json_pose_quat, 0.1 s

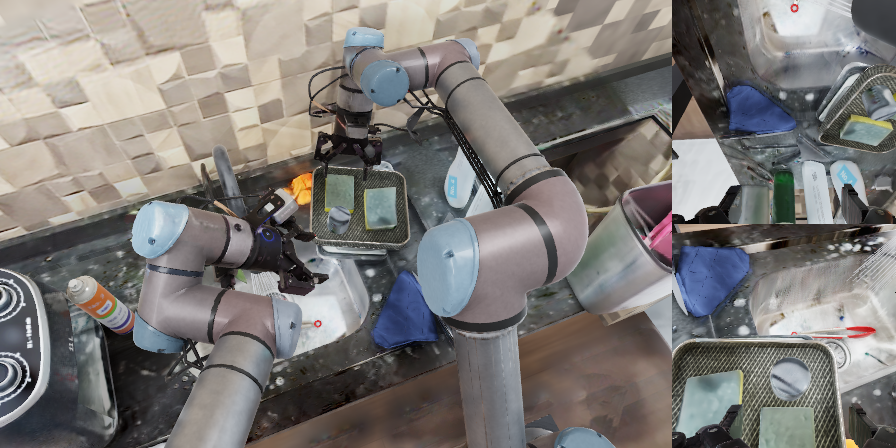R 687 -151 185, -33 25 -91, 35 93 12, 85. L 459 -11 297, -4 -70 -71, 100 -7 2, 80. Camera 116 80 1025, 47 -17 -86, -34 -94 0
{"right": {"position": [0.687, -0.151, 0.185], "rotation": [0.188, -0.162, -0.964, -0.096], "gripper": 0.085}, "left": {"position": [0.459, -0.011, 0.297], "rotation": [0.266, 0.679, 0.627, -0.272], "gripper": 0.080}}

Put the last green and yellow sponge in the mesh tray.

{"done": true}
